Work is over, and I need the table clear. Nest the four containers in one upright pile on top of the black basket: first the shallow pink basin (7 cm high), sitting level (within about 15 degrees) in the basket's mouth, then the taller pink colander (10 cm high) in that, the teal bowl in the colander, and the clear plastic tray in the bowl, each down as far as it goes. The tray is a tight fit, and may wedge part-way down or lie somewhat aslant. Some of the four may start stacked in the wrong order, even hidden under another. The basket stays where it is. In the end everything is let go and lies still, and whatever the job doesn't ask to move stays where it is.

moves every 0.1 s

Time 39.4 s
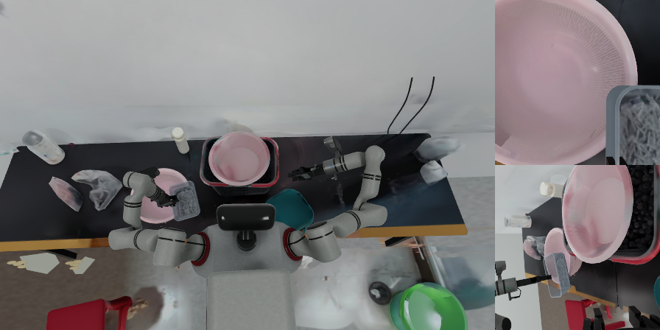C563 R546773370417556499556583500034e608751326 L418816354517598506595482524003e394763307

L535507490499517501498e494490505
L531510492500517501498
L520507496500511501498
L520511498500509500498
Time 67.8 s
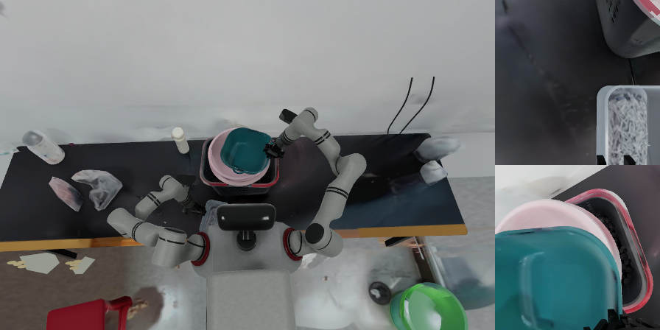C563 R522776397469595510589533468002e583717355 L445840352522597496595477481024e392755315

R479512515501508501498
R482516514501508500498
R483516512500507500498
R486510509500505501498
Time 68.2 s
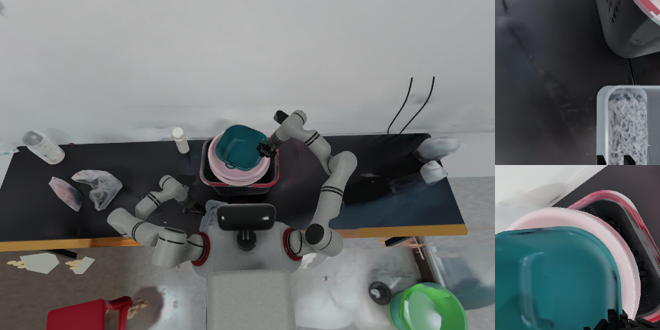C563 R516782401470595513585533458003e578720357 L445840352522597496595477481024e392755315

R491510506501503501498
R495510503
R498510502
R498508502
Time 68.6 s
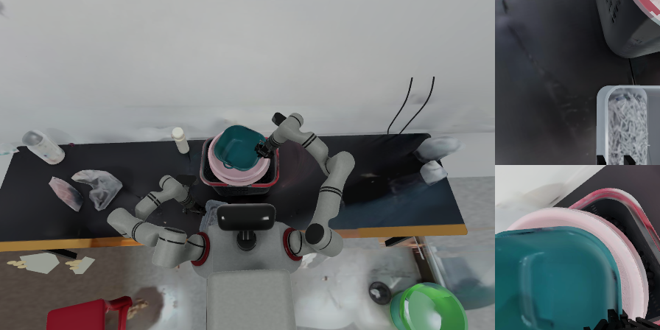C563 R514786402470594514584533456003e577722358 L445840352522597496595477481024e392755315

R498506502500501500498
R498506502
R498506502
R498506502
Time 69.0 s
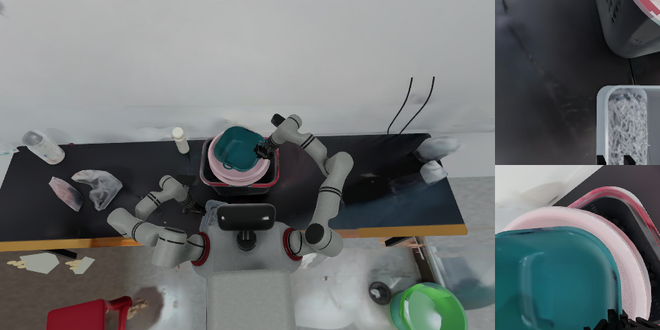C563 R514789403471594514584533456003e576724358 L445840352522597496595477481024e392755315

R499504501
R499502501
hold
hold
